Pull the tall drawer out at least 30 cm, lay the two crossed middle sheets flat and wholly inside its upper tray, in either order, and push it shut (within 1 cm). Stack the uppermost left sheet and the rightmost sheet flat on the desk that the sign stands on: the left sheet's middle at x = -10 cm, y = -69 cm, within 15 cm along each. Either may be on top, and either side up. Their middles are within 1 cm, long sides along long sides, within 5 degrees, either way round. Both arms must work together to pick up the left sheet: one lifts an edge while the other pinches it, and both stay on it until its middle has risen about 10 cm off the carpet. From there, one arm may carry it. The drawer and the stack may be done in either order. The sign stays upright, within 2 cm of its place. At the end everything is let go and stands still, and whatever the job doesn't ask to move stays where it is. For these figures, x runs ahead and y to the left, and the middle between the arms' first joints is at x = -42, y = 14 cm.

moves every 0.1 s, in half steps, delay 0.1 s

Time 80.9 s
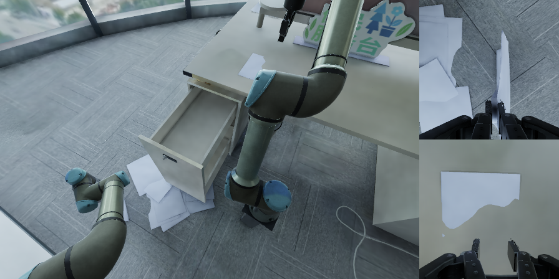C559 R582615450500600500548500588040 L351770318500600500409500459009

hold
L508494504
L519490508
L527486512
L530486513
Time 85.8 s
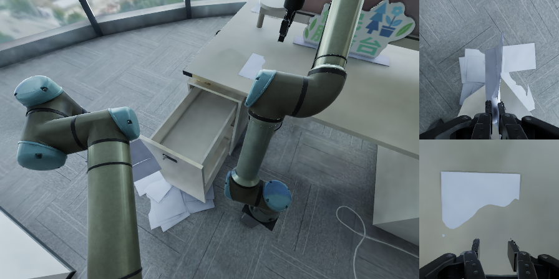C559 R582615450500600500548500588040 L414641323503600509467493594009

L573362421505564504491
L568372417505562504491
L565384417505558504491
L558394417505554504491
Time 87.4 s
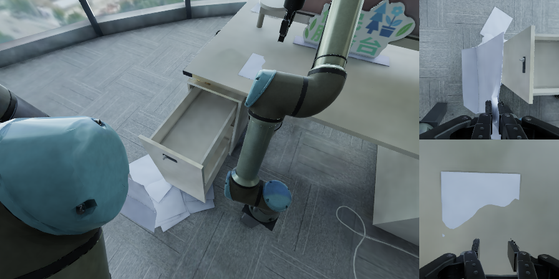C559 R582615450500600500548500588040 L439595287507599512547486587009

hold
hold
hold
hold
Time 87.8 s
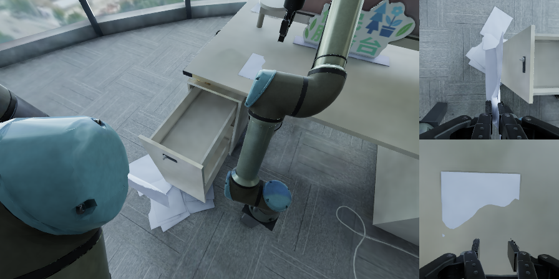C559 R582615450500600500548500588040 L439595287507599512547486587009

L502500509502498499491
L506498535508498497491
L516494575518496494491
L526490615526496491491
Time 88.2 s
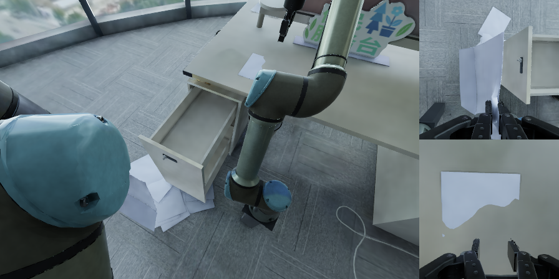C559 R582615450500600500548500588040 L440595292508598516546482587009

L536486645532494486491
L544482666537496482491
L552474676541496482491
L558468679544498479491
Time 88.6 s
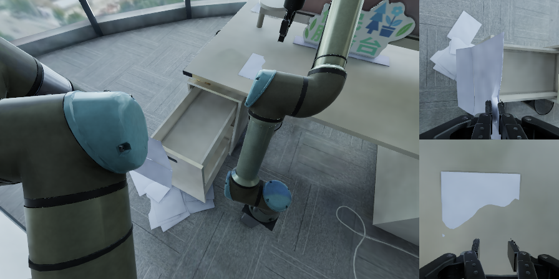C559 R582615450500600500548500588040 L447592320517591538541459581009

L562462673543500478491
L566460663542502476491
L567458647540504477491
L565462627538504477491
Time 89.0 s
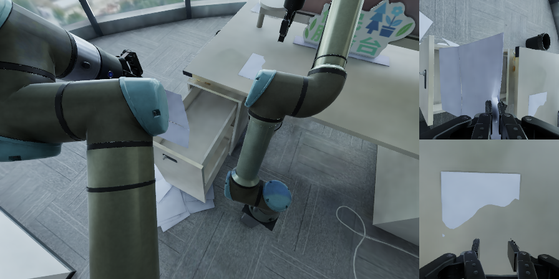C559 R582615450500600500548500588040 L458584350529574560534433566009

L558464604533506480491
L548470581527506482491
L539478558522506489491
L525488534514504492491
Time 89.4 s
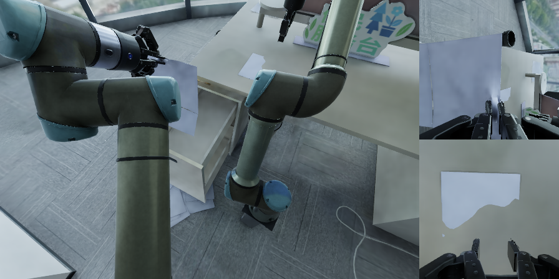C559 R582615450500600500548500588040 L467579366538558572527419551009

L514496515
L504500505
hold
hold
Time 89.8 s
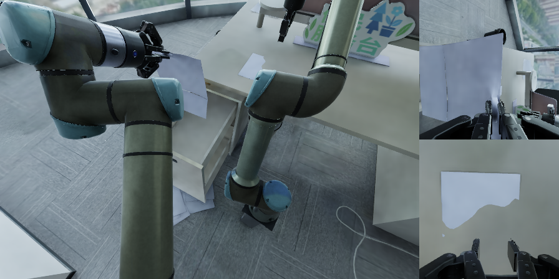C559 R582615450500600500548500588040 L469578368540556573527417549009

hold
hold
hold
hold
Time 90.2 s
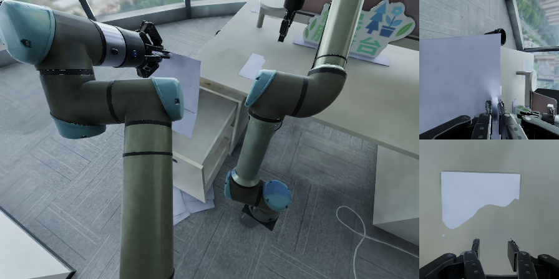C559 R582615450500600500548500588040 L469578368540556573527417549009

L499514498497498502491
L488554491491498504491
L476608478484498509491
L466652458480500513491
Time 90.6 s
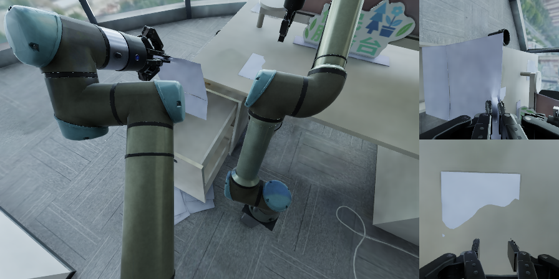C559 R582615450500600500548500588040 L467587367538560570528420553009

L460682440475500516491
L458692424472500516491
L461682417474500515491
L469648421478500511491
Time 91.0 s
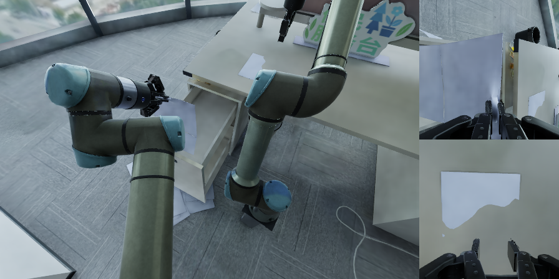C559 R582615450500600500548500588040 L461621355532575559535433566009

L481598444486500508491
L488542471495500504491
L494508492
L497496500
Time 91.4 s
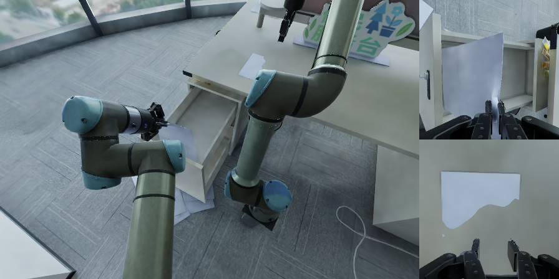C559 R582615450500600500548500588040 L458633348529579554537439570009

hold
hold
hold
hold
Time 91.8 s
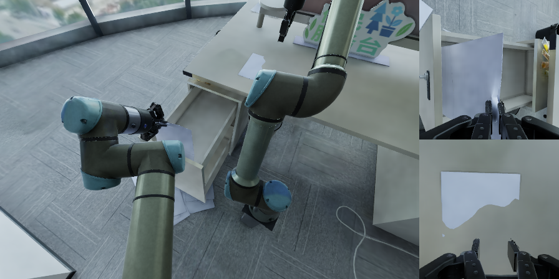C559 R582615450500600500548500588040 L458633348529579554537439569009

hold
hold
hold
hold
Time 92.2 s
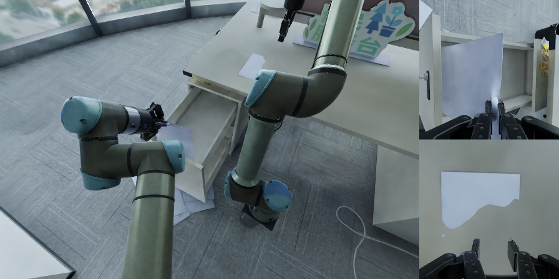C559 R582615450500600500548500588040 L458633348529579554537438569009

L504504512
L512518546
L531542594
L550570640
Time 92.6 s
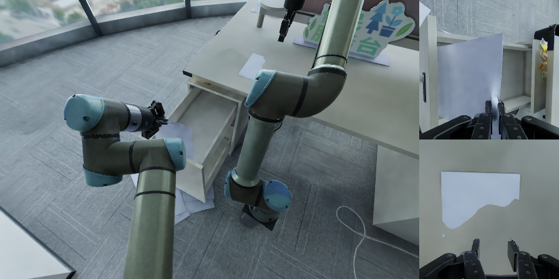C559 R582615450500600500548500588040 L460635355529579555537438569009

L568596669
L582622683
L596644683
L602654671
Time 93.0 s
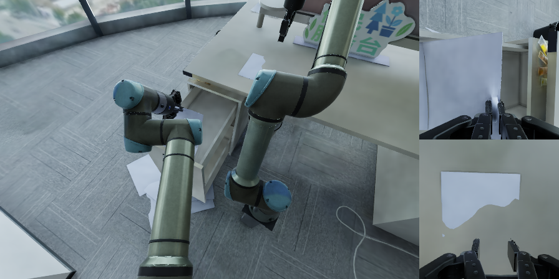C559 R582615450500600500548500588040 L473654386529578555537438569009

L604658649
L594648619
L579622586
L551582552
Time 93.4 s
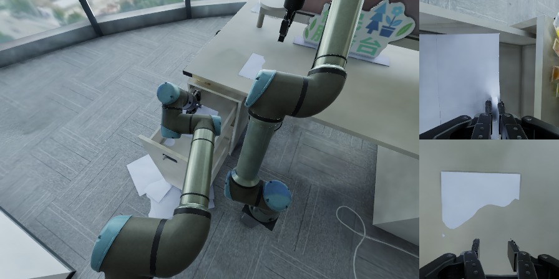C559 R582615450500600500548500588040 L490679410529579555537438569009

L526542521
L508516504
L503508498
L503502500
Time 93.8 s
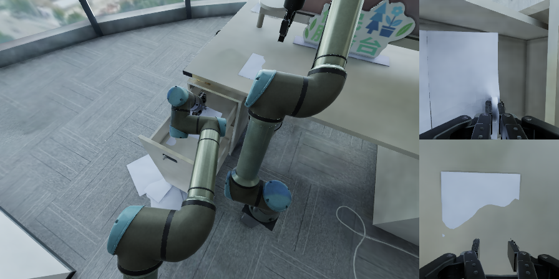C559 R582615450500600500548500588040 L493684412529579554537438569009

hold
hold
L502506499
L502504499
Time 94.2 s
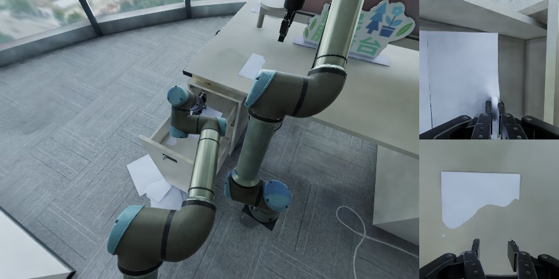C559 R582615450500600500548500588040 L493684412529579554537438569009

L500504500
hold
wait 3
L502512503498500501491
L503522508497500502491
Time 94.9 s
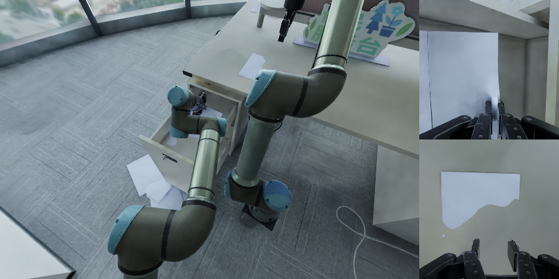C559 R582615450500600500548500588040 L493685412529579554537439569009

L504532509
L506532508497500502491
L506530508497500502491
L506528508494500502491
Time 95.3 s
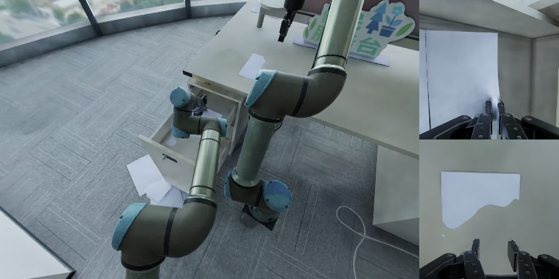C559 R582615450500600500548500588040 L494690414528581552538441571009

L504524509
L505522506
L505520506498500501491
L504516505
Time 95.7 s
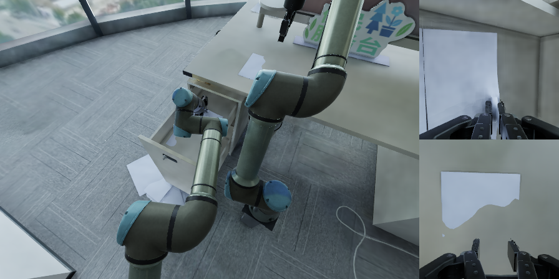C559 R582615450500600500548500588040 L495694415528582551538442572009

L504516505
L504514505498502501491
L504514505
L502512503
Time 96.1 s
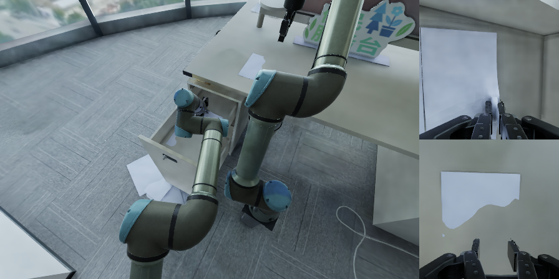C559 R582615450500600500548500588040 L495697416527582550539443572009

L502512503498500501491
L502512503
L502510503
L501508502
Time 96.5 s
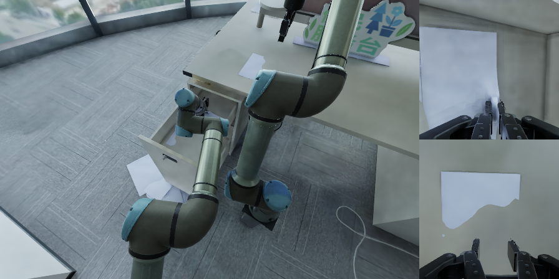C559 R582615450500600500548500588040 L495699417527583549540444573009

L501508502
L501506502
L502504503498500501491
L502506503
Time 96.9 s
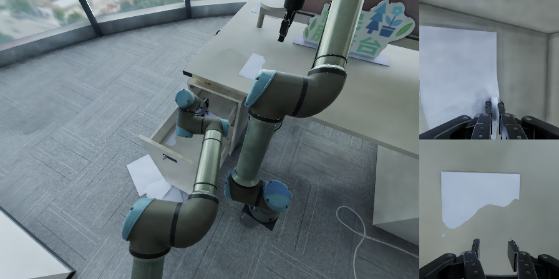C559 R582615450500600500548500588040 L495700417527583549540444573009

L502506503
L503506500
L501506502
L501506502
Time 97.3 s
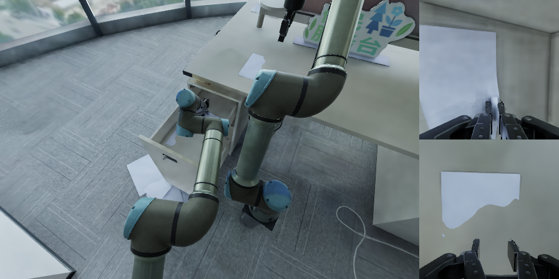C559 R582615450500600500548500588040 L496701417526584548540445573009

L501506502
L501504502
L501504502
L501504502498500501491
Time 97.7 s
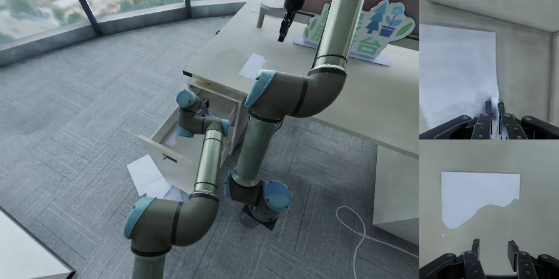C559 R582615450500600500548500588040 L496702417526584548540445573009

hold
hold
hold
hold
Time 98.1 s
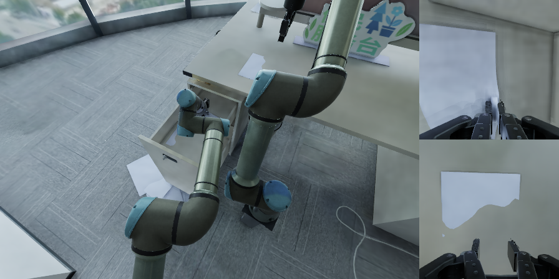C559 R582615450500600500548500588040 L496702418526584548540446574009

L501500502500500500521
L500500500500500500521
L500500500500500500521
L500500500500500500510
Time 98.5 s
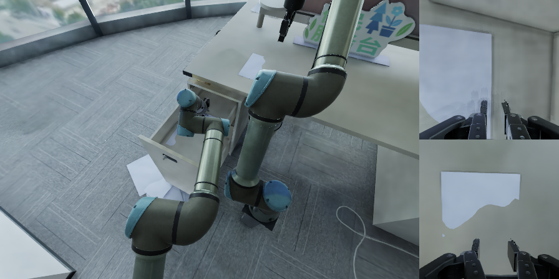C559 R582615450500600500548500588040 L496703417526584547540446574030

L501496502
L500496500
hold
hold
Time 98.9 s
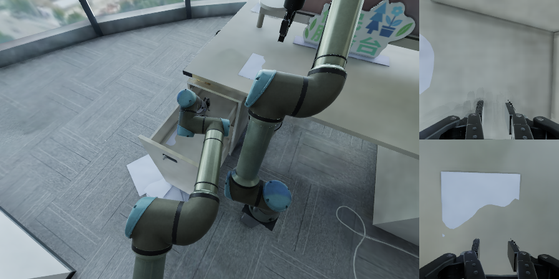C559 R582615450500600500548500588040 L496703417526584547540446574030

L500496500
hold
hold
hold
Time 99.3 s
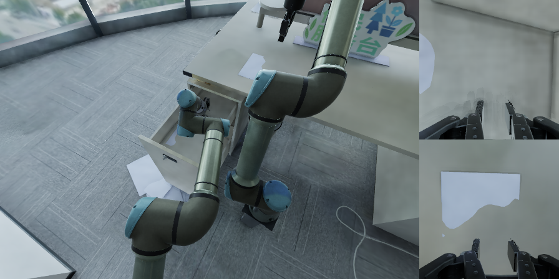C559 R582615450500600500548500588040 L496702418526584548540446574030

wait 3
L486492498497496500500
L448472484493484498500
L391442461484468495500
L335410429477450492500
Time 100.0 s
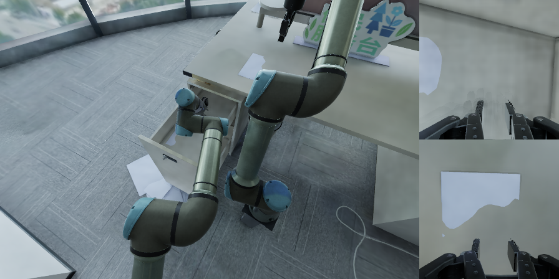C559 R582615450500600500548500588040 L488698415523586546533448579030

L293386397470436490500
L266370358466424488500
L342412398478450491500
L339406371476444491500
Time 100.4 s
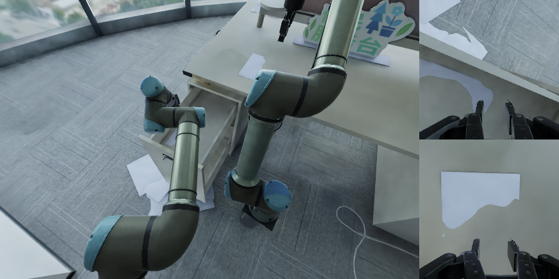C559 R582615450500600500548500588040 L451677394512592537494464593030

L324396332471434492500
L344406347474440492500
L356406331478440494500
L361406297475432494500
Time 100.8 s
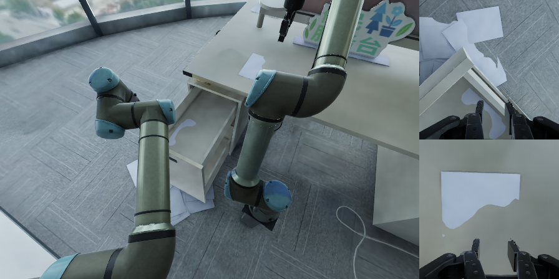C559 R582615450500600500548500588040 L428663371506596526464477590030

L375416316476440495500
L397420315479442496500
L410428303478442497500
L420434320482448496500
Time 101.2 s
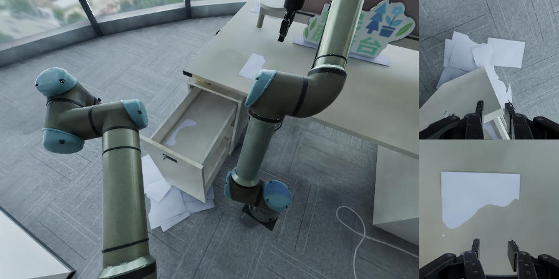C559 R582615450500600500548500588040 L405646332501599512428492569030

L443442340483456498500
L456454351483458498500
L452446326482452499500
L476468391490470500500
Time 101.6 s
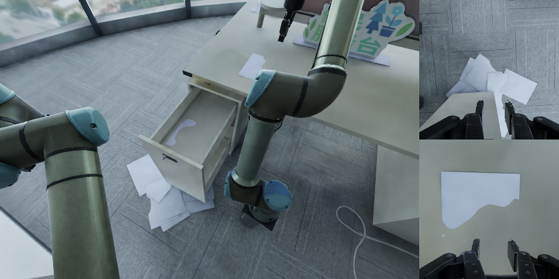C559 R582615450500600500548500588040 L395636303500600501412499547030

L488488451496488501500
L498498487
hold
hold
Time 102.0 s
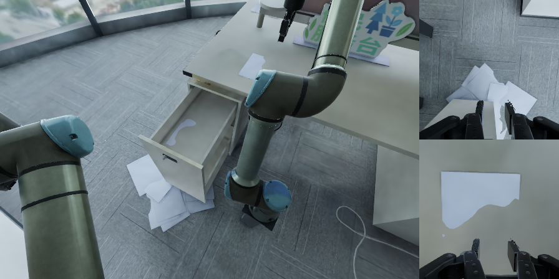C559 R582615450500600500548500588040 L394634297500600500409500542030

hold
L496508508499498498500
L489532528500492500500
L477568562500482500500
L467612592500472500500
L457650617499466498500
L453688630500458500500
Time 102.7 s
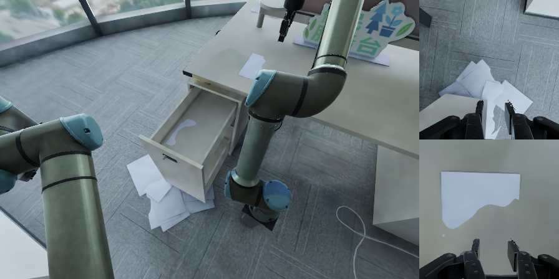C559 R582615450500600500548500588040 L389651311500600500404500528030

L453724638500454500500
L456756635500448500500
L459786626499444498500
L476694575499462498500
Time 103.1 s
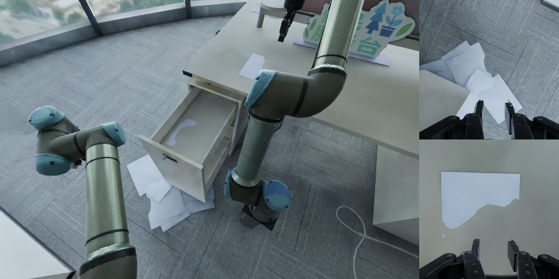C559 R582615450500600500548500588040 L380694335500600500400500497030

L482708563499462498500
L486738558500456500500
L487712550500462500500
L496720531500460500500
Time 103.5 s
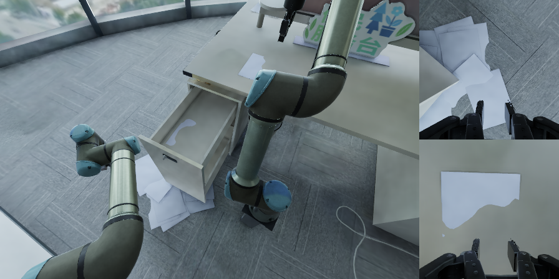C559 R582615450500600500548500588040 L377735345500600499404500471030

L500740517500458500500
L500714513500462500500
L508708497499464498500
L512716483500460500500
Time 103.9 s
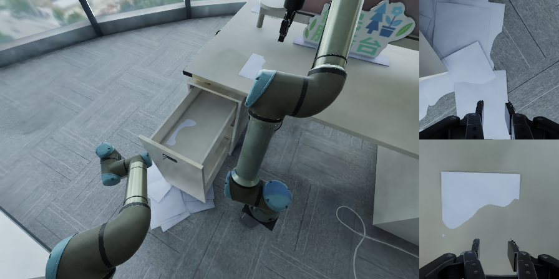C559 R582615450500600500548500588040 L377767348500600500412500452030

L520786467500448500500
L524754455500454500500
L525720446499460498500
L525678446499468498500
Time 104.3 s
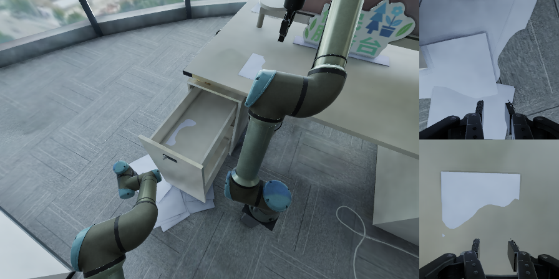C559 R582615450500600500548500588040 L381814341500600500430500428030

L520630457500476500500
L516582471500486500500
L508538484500492500500
L504514495
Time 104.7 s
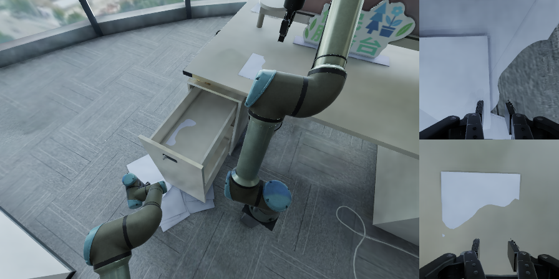C559 R582615450500600500548500588040 L383831335500600500439500421030

L502504499
hold
L502504499
L502504499
L502504499
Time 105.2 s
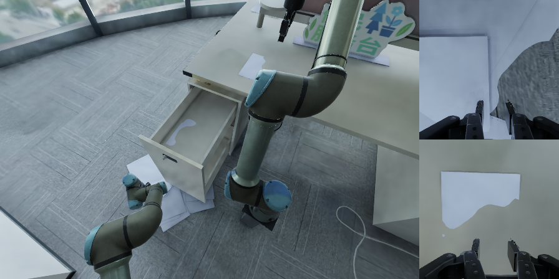C559 R582615450500600500548500588040 L383831335500600500439500420030

hold
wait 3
L501506502500500500510
L504510505500500500510
L505514506500498500510
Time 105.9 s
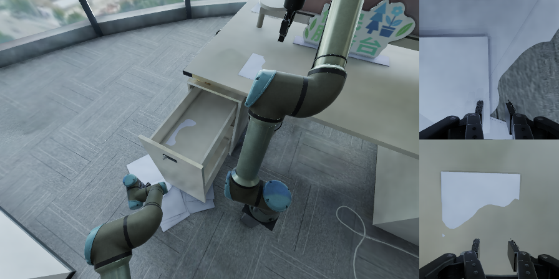C559 R582615450500600500548500588040 L384832335500600500439500420040

L504514505
L502514503
L502512503
L502510503
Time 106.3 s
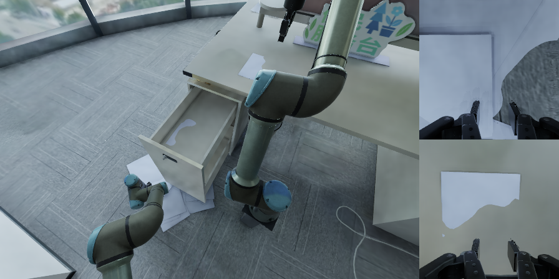C559 R582615450500600500548500588040 L384835336500600500440500420040

L502508503
L504508502500498500500
L504506502
L501506502
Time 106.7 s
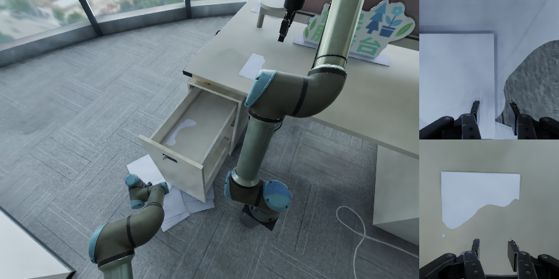C559 R582615450500600500548500588040 L385836337500600500441500419040

L500506503
L501506502
L501506502
L501504502
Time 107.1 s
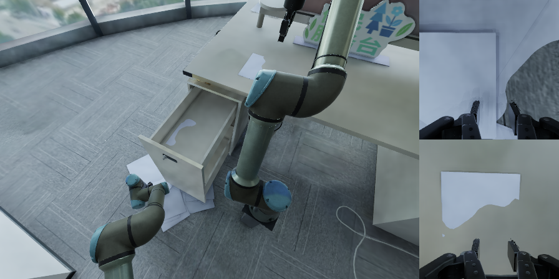C559 R582615450500600500548500588040 L385837337500600500441500419040

L501506502500498500500
L503506500
L501506502
L501504502
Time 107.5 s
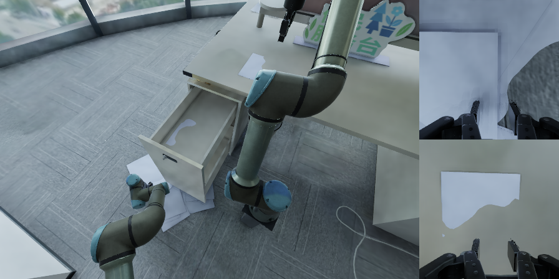C559 R582615450500600500548500588040 L385838337500600500441500419040

L501504502
L501506502
L501504502
L501502502500498500460
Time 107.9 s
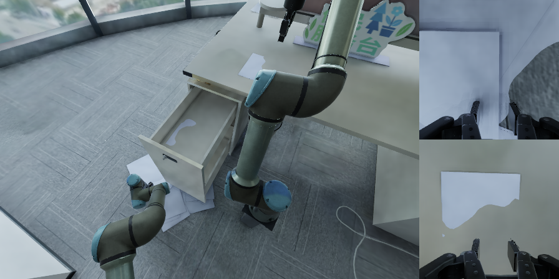C559 R582615450500600500548500588040 L386839338500600500441500419040

L500500500500498500460
L500500500500500500461
L500500500500500500478
L499500498500500500491
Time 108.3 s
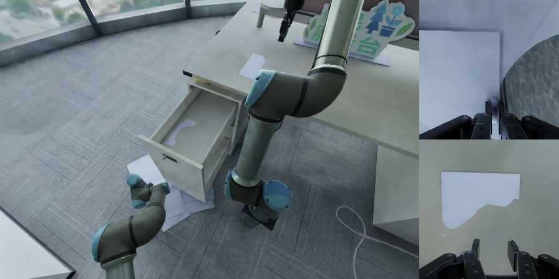C559 R582615450500600500548500588040 L386839338500600500442500419009

L499500498500500500491
L499500498500500500491
hold
hold
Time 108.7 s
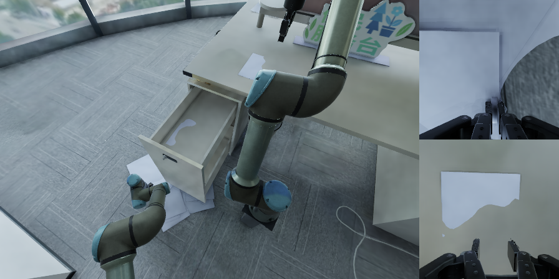C559 R582615450500600500548500588040 L386839338500600500442500419009

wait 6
L494482499
L476438491
L454374475
L435314453
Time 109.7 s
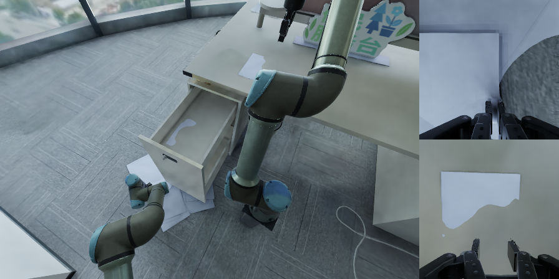C559 R582615450500600500548500588040 L382830336500600500442500418009

L432280429
L437268402
L448276387
L463302383
